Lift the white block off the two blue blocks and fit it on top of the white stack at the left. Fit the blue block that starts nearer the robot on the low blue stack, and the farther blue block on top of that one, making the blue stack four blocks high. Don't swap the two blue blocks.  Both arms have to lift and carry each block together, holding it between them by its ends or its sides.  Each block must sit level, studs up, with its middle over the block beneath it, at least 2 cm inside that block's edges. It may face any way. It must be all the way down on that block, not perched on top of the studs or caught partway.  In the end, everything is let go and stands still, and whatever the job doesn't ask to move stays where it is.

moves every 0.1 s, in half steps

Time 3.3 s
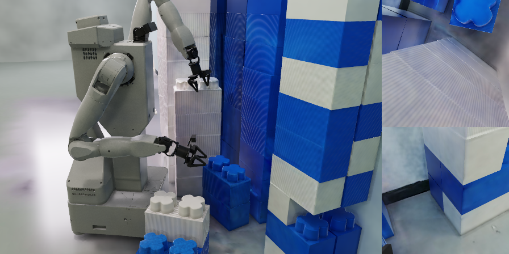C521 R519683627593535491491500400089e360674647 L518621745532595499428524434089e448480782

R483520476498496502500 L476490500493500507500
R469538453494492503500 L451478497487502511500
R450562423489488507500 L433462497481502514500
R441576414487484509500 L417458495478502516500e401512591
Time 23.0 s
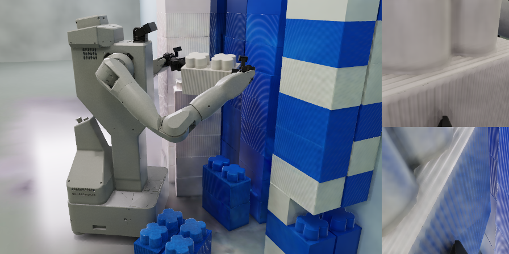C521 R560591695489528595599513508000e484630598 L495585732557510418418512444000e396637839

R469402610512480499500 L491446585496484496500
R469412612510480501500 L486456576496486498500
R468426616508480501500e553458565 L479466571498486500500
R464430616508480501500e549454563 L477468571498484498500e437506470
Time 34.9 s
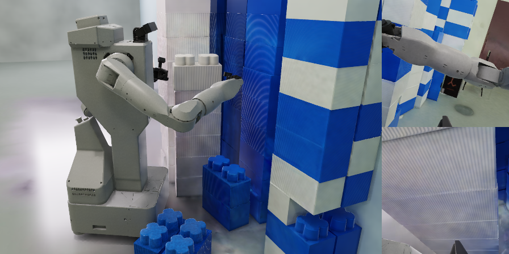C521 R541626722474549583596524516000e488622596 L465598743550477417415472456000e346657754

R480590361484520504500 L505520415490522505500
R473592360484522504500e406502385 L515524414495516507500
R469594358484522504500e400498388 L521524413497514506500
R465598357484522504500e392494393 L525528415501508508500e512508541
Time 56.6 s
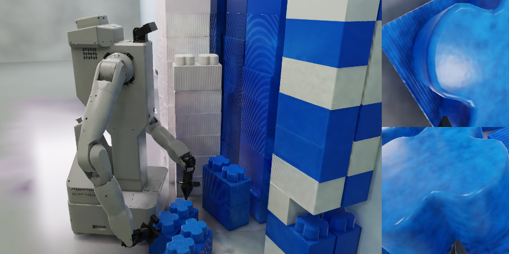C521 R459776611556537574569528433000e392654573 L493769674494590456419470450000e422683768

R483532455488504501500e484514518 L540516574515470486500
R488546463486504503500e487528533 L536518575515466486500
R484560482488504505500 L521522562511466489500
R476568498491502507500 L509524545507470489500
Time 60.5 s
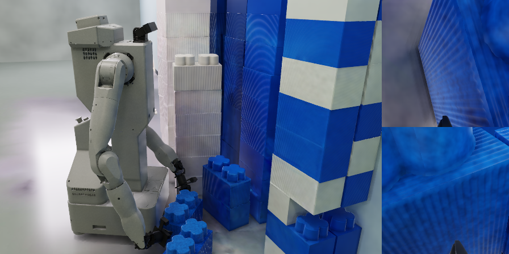C521 R475790625562533571572512431000e398673599 L497789706537576446441474423000e401681774

R508498501 L502498498
R501500506 L504496496
R493504507 L502498496
R494502505 L500498496
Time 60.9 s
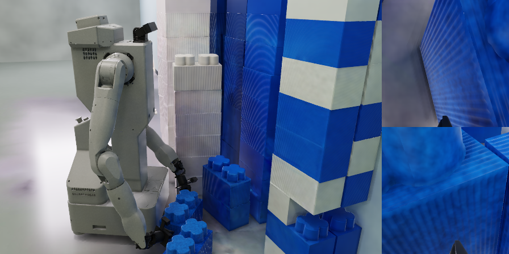C521 R476790625563533570571512431000e398673600 L498789706537576446441474423000e401681774

L500498496
hold
hold
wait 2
R498504502498498502500 L501506494499508494500
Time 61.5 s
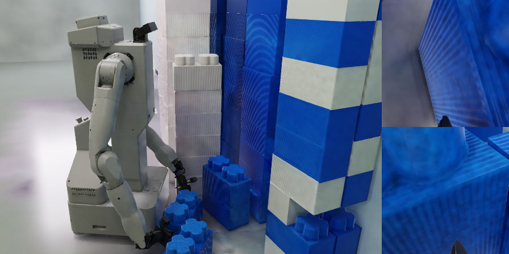C521 R476790626563533570571512431000e398673600 L498789705537575446441474423000e401681774

R497508506497498506500 L503514488501516488500
R497508508497498508500 L509518487502518484500
R495506513497496508500 L511520493503518486500
R497504510 L505512487501512492500
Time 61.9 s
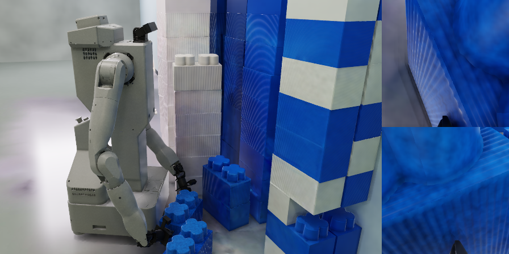C521 R476792629560538571572514432000e397673600 L499791701538571441429480432000e406681774

R501498514e487502509 L498502484
R504498518e485506514 L492498481
R500498518 L488498479
R499500526 L486498479
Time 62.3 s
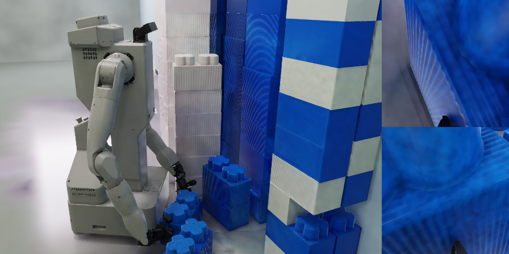C521 R476791629560539570571513431000e396673600 L499792701539571442429483432000e407681774

R500498524 L486498477
R500498524 L485496475
R500498524 L483496474
R500498524 L483496474
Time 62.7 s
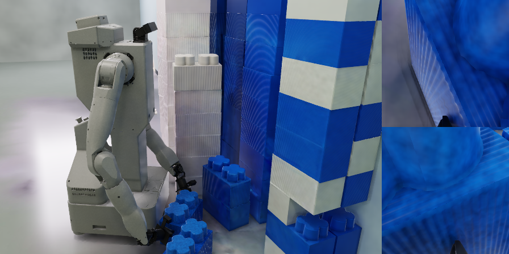C521 R476791629561539569570513430000e395673600 L499792701539572443429484431000e407681773

R500498524 L483496476
R500498524 L483498476
R500498522 L483498476
R500498522 L484498478
R498498522 L484498478
R498498522 L486498477
R498498522 L486498479
R498498522 L486498477
R498498522 L486498479
R500498522 L486498477
R498498522 L484498478
R498498522 L486498479
R498498522 L486498477
R498498524 L483496476
R499498528 L483496472
R501490528 L485490471496502502500
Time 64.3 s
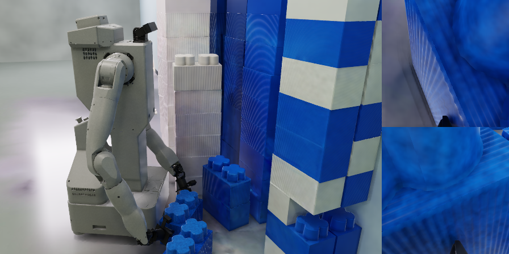C521 R476792629561540568570513430000e394673600 L499792701540573444430485431000e406681773

R501486528 L485484473494500503500
R501476530504494498500 L485476473492500503500
R499470532504494496500 L487468473490498503500
R501464532506494495500e473494495 L489464475490498501500
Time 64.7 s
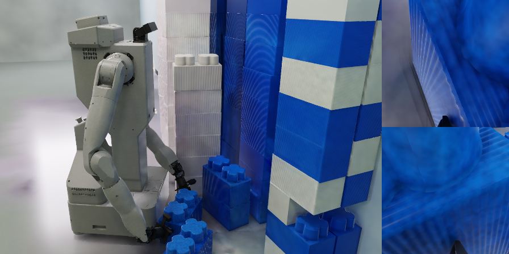C521 R476789629561542567569513429000e391671597 L499789701541573445432483428000e403681774

R501462532508494497500e474494497 L489462475490498501500
R500464536508494497500 L488466477490498503500
R496468537506494495500 L486470479490500503500
R501474532506494495500 L487478475492502501500
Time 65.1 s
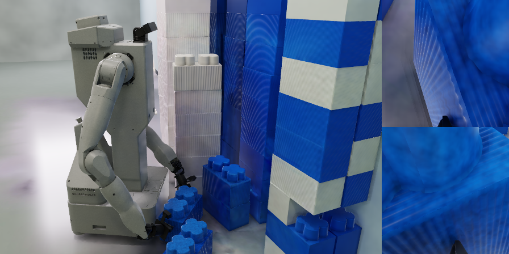C521 R475785630561542568569514429000e387669595 L499785702542572445435482426000e400680775

R503482528506494495500 L487486473492504501500
R505486528506494495500 L487490473492504501500
R505486528506494495500 L489490473492504501500
R505486528506494495500 L489490473492504501500
R505486528506494495500 L489490473492504501500
R505486528506494495500 L489490473492504501500
R505486528506494495500 L489490473492504501500
R505486528506494495500 L489490473492504501500
R507486527506494495500 L489490473492504501500
R507486527506494495500 L489490473492504501500
R505486528506494495500 L489490473492504501500
R505486528506494495500 L489490473492504501500
R505466532506494495500 L490472477492502501500
R505448534506494495500 L488456479490498501500
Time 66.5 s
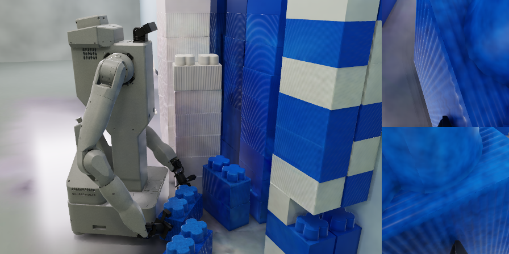C521 R475783631560542568570514429000e385667593 L499782702544572446436482425000e398680776

R503424532508494495500 L486432479488498503500
R499414528508492495500 L482422478488500503500
R498402522508492495500 L481408476488502501500
R498396520506492495500 L479404476490502501500
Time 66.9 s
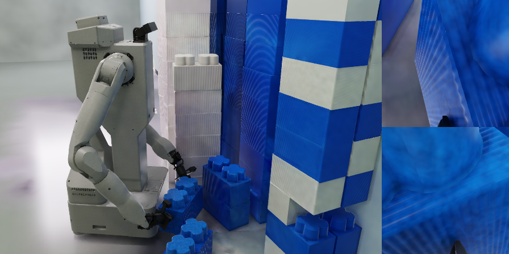C521 R476771632559541569571514431000e380660584 L499770703545571446439480424000e393678780

R500392518506490495500 L477400476492502501500e474480545
R500392518508488495500e473448453 L476400478492502503500e479478546
R516392520508484495500e490458459 L473400491492500503500
R531394529508480495500 L472402501494496501500
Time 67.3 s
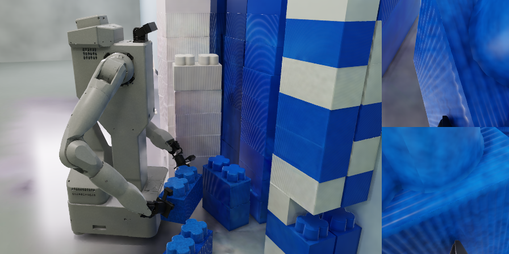C521 R478750632554540574576514436000e376649573 L498749705548570447441481421000e386673789

R545396529506476497500 L468404503494494501500
R563394524506474495500 L464404500492494503500
R578390520505472493500 L467402493488492503500e459472526
R587390521505472493500 L469402489486492501500e462474524
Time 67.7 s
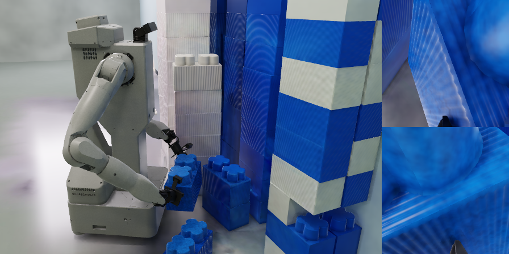C521 R486736634542541581584516448000e382645567 L495734709552570451448481417000e378669792

R587390527505470493500 L472404487484492502500
R584392534507470493500 L478404486482490502500
R584396536508470495500 L486406481478486500500
R576404538508472497500 L492406481474486497500e465484494
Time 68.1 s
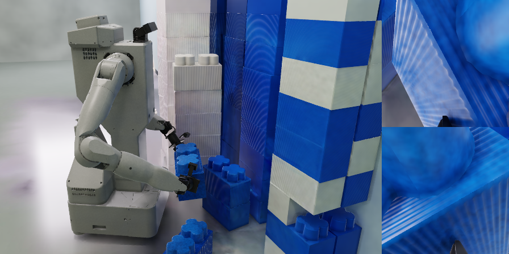C521 R505716636526541588593515466000e397645564 L492715710557566452458473413000e368664792

R550434535508480497500 L496438480480492498500e486490503
R550432541508482497500e548524519 L505436485479492496500
R549430545508478499500e559526524 L513424493479486494500
R536442540508482499500 L511436491481490494500
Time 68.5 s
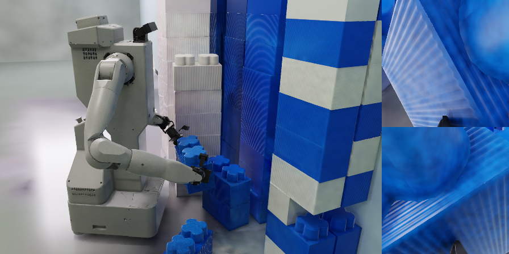C521 R516705640517540590596514476000e407648566 L493705711563561452466466412000e364662789

R549436541508484497500 L515436486479488492500
R526456536506486499500 L511458489483492494500
R535452545506484499500 L520444496481484492500e491498487
R524460538508486501500 L513458493485490493500e500500500
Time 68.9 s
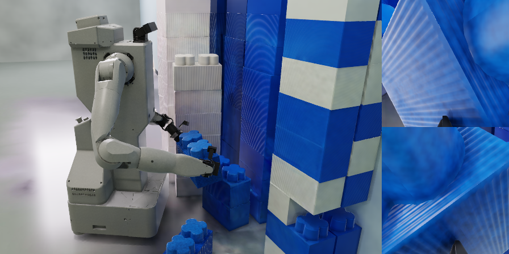C521 R525698643512540591597514481000e416650568 L495698711569555453473460412000e361662786

R539456548508484501500 L526448501483484492500
R529460543508486499500 L520462496487490493500
R540458552506484499500 L530454503483482492500
R526462541506488499500 L522464498487490493500
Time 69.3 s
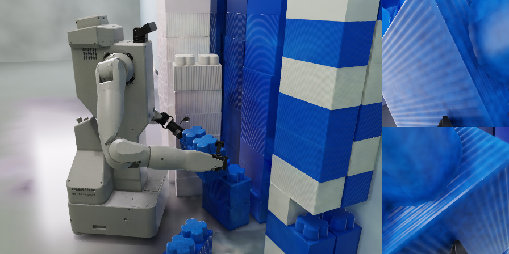C521 R534692647507540591598514486000e427652573 L499692713576550458481455413000e359663781

R544468556506486501500 L539464512487482493500e507514471
R565460568508484501500 L557460522487474491500e516522460
R583470584506486501500 L576464538489466491500
R596460593508488497500e612520587 L583472540491466491500
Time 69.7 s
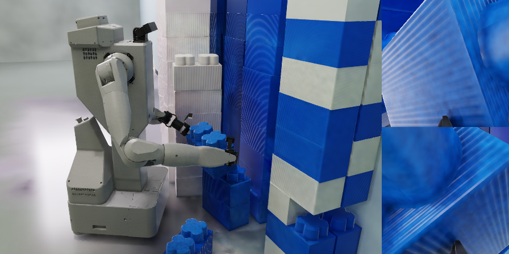C521 R546690654502540592598515491000e440654580 L508688719583546470495452413000e360665773

R590470591508488497500 L583484542495468494500
R586482592508490499500 L583492546500470498500
R573496587506490501500 L581496546504476500500e569538471
R567496580506492499500 L577498540506480499500e573536484
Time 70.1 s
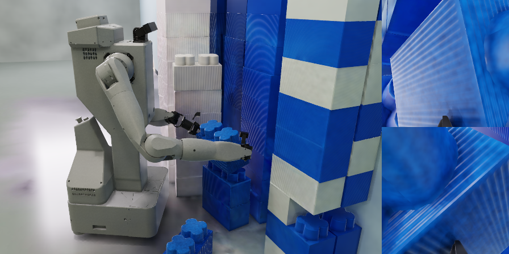C521 R564689668500539592599515494000e459655596 L522689730588547491516453413000e369672761

R551494567506492497500 L565500529504486500500
R536496561506492499500 L555500528504488500500
R514494543506492501500 L533496509
R497492526504492502500 L516490494
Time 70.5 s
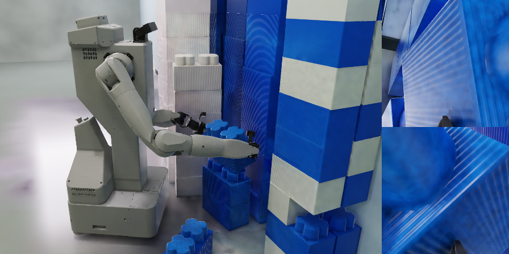C521 R575690676500539592599514494000e469653607 L531691737587548503526458413000e378676759

R488490517504492500500 L507490487498506496500
R486492516504494500500 L507490487496506496500
R486494516504494500500 L507490487496506496500
R486494516504494502500 L507490487498504496500
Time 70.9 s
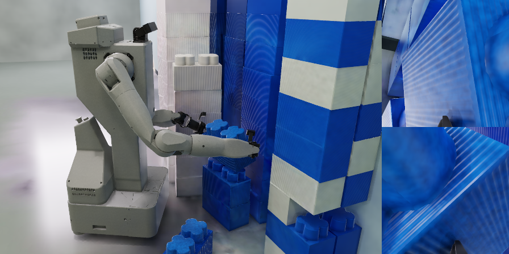C521 R575689676500539592599513494000e469653607 L532691737588548502526458413000e378676759

R486496516504494502500 L507490487498504496500
R486496516504492502500 L507490487498506496500
R486496516504494502500 L507492487498504498500
R486496516504494502500 L507492487496504498500
R488494515504494502500 L507490487496504496500
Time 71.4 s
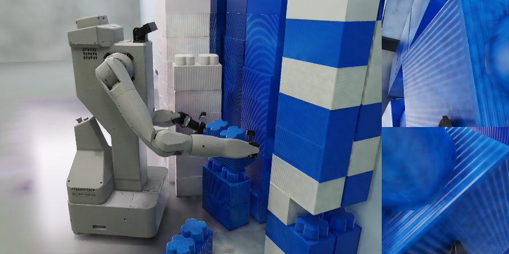C521 R575689676500539592599514495000e469653607 L532691737588548502525458413000e378677759

R488496515504494502500 L505492487496504496500
R488494517504494502500 L507490487498504496500
R486494520504494502500 L507490485
R482496524504494502500 L506490483
R482496524503494506500 L506490483494502503500
R482498522499494510500 L506490481491502507500
R484500518495494515500 L508488481487502509500
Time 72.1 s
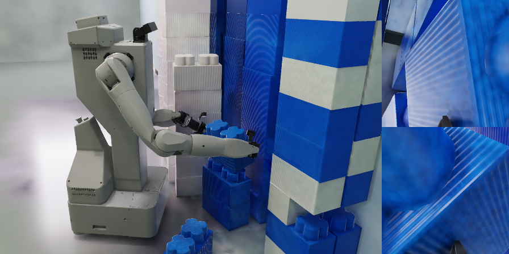C521 R574690677499541591598517493000e470653607 L531692738585553503529458414000e379677757

R484498518496492517500 L512484481485500510500e524510483
R484496516496492517500 L512484481485500510500e528510481
R486496518496494517500 L512482481489502507500
R484494522497492514500 L510484483489500507500
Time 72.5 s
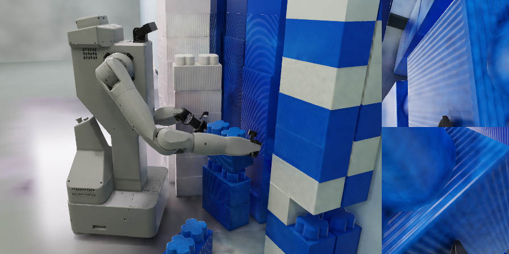C521 R574691676495546589596526492000e471651607 L531692738580560502535457417000e382678753

R486494522499492512500 L510486481488500505500
R488492521503494508500 L512486481490502501500
R488490521504494504500 L510486481492504497500
R486490522504494502500 L508488481494506497500
